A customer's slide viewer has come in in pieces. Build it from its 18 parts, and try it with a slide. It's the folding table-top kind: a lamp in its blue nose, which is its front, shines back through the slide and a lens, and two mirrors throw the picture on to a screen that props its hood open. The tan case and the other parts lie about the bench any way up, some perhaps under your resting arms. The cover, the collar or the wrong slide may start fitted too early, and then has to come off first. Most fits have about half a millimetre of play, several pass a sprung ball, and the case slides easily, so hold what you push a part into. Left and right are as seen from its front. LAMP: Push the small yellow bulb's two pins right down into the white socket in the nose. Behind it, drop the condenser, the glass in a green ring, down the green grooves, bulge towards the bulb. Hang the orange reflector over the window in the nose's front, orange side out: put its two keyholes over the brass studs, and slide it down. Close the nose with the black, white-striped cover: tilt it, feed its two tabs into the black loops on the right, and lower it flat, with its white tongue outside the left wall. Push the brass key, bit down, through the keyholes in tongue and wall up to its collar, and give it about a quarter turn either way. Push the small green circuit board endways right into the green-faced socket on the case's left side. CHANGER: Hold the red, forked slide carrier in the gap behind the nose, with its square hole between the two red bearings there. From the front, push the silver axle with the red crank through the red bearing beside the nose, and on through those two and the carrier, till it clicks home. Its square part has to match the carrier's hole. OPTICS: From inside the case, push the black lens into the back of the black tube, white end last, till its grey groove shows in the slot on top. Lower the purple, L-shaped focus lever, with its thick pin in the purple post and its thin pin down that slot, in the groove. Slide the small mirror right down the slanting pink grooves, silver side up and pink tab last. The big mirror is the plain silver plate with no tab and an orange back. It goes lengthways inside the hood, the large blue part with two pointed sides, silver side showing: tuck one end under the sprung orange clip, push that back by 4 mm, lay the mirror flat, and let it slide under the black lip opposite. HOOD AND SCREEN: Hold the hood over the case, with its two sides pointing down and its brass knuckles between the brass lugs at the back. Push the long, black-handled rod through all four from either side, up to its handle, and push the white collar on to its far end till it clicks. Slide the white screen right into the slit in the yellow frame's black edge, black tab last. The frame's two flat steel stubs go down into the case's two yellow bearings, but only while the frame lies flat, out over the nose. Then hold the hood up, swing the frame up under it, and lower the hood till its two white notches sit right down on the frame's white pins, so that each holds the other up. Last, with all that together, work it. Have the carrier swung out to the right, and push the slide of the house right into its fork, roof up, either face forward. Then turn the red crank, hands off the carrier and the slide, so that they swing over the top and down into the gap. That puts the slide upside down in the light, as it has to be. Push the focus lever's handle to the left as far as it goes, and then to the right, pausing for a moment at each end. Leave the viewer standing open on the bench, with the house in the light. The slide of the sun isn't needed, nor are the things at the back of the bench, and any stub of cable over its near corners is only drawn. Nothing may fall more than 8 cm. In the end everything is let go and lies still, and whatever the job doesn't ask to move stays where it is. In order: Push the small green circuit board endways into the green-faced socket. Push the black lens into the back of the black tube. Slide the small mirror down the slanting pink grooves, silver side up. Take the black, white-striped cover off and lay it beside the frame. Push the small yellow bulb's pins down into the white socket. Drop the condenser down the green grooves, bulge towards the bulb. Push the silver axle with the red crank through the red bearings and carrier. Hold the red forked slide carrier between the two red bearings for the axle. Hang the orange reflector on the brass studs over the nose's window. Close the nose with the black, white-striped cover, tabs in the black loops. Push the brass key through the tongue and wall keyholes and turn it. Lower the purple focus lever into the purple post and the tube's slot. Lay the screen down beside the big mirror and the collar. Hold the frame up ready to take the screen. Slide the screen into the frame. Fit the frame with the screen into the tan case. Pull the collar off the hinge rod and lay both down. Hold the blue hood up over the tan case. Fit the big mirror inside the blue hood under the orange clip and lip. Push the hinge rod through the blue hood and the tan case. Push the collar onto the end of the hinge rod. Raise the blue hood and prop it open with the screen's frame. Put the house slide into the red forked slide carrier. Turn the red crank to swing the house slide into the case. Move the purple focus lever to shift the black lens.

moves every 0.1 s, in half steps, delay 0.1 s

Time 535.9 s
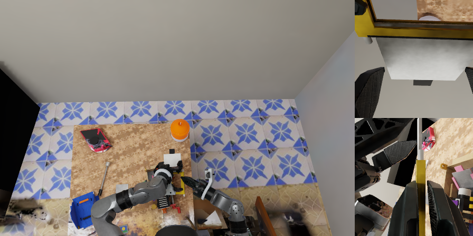C564 R509741304418517554535590526008e561742241 L500740320528566570407538501074e444714269

R504502501 L499508496
R504504501 L501506496
R504504501 L499508496
R504502503 L499508496
R502502502 L499506496
R504502503 L499506496
R504502501 L499506496
R502502500 L499508496
L499508496
R502502502 L499506496
L499506496
L498506498
L498506498
L498506498
L498506498
L498506498
L498506498
L498504498
L498504498
L498506498
L498504498
L501506496498502502490
L503510492
L504510488497504504490
L502510486
L502508486
L500508486
R499500496 L499506492
